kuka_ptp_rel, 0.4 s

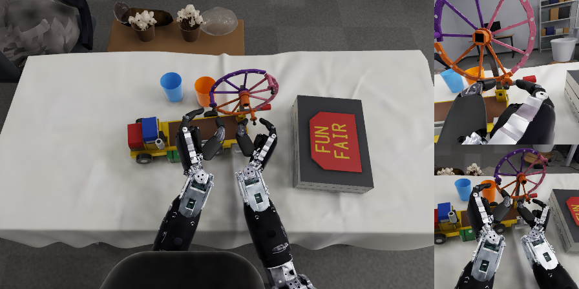R joints -27 12 8 -84 2 15 -50, 483 -125 107, 99 13 0, 12 -98 -15, 31, tips 28 14 145, 16 67 142, 2 26 75, -14 30 76, -32 34 79. L joints -30 -17 -12 -86 -35 22 36, 458 -10 180, 87 -45 18, 40 88 26, 32, tips -16 21 141, -5 76 137, 6 33 70, 22 35 69, 39 39 69. Camera 112 -23 772, 42 0 -91, -1 -100 0

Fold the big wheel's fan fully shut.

R: GRIP(28.8)
L: PTP_REL {A1 -1.72, A2 -0.69, A3 1.23, A4 1.01, A5 -0.05, A6 2.02, A7 0.45}
L: GRIP(29.1)
